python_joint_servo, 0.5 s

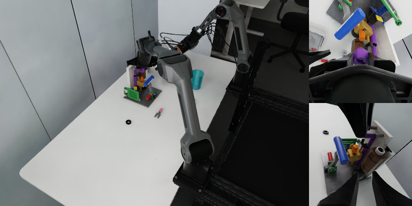R joints 1 115 -51 -72 -49 7, 420 -145 137, 53 71 -46, 84 -40 36, 23. L joints -36 129 -109 -5 45 10, 444 -52 174, 36 -34 -87, 70 71 1, 27. Camera -106 758 851, 37 -63 -69, -86 -51 0
right.servo_j([0.021, 2.011, -0.885, -1.257, -0.852, 0.130])
right.gripper.move(0.023)
left.servo_j([-0.620, 2.251, -1.898, -0.083, 0.784, 0.171])
left.gripper.move(0.027)

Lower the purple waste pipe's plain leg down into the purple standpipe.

left.servo_j([-0.620, 2.260, -1.879, -0.084, 0.763, 0.172])
left.gripper.move(0.000)
